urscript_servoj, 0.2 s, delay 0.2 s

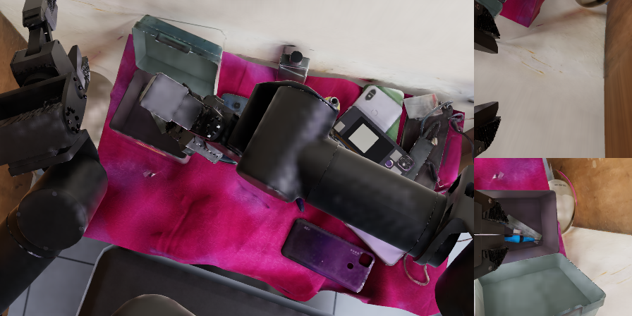R joints -61 -11 88 -92 -57 54 -8, 377 167 116, 20 51 -84, 97 -23 10, 1. L joints 10 23 -17 -134 86 -60 70, 417 339 262, 68 31 -67, 51 45 73, 62. Camera 200 9 1060, 14 5 -99, 32 -95 0
servoj([-1.0610, -0.1979, 1.5308, -1.6082, -0.9930, 0.9374, -0.1354]) # right
rq_move(251) # right
servoj([0.1740, 0.3946, -0.2907, -2.3436, 1.5022, -1.0464, 1.2212]) # left
rq_move(64) # left

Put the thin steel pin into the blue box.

servoj([-1.0366, -0.1339, 1.6204, -1.4645, -0.8735, 0.7893, -0.0460]) # right
rq_move(255) # right
